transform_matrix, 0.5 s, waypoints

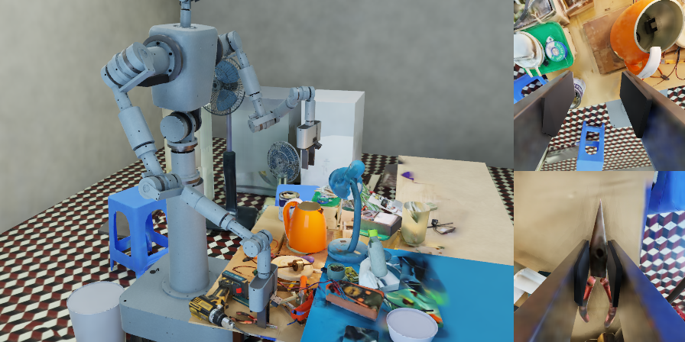R 482 -442 18, 0 0 -100, -4 -100 0, 18. L 449 218 342, 0 1 -100, -21 -98 -1, 48. Camera 913 -1675 1017, -32 88 -34, 94 34 0
right matrix: 0.999 -0.042 -0.002 0.482 -0.042 -0.999 -0.004 -0.442 -0.002 0.004 -1.000 0.018; gripper: 0.018
left matrix: 0.978 -0.208 -0.001 0.449 -0.208 -0.978 0.010 0.218 -0.003 -0.010 -1.000 0.342; gripper: 0.048

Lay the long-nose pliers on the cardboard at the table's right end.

right matrix: 0.999 -0.041 -0.003 0.481 -0.041 -0.999 -0.005 -0.443 -0.003 0.005 -1.000 0.016; gripper: 0.032
left matrix: 0.977 -0.214 0.004 0.447 -0.214 -0.977 0.008 0.213 0.002 -0.009 -1.000 0.341
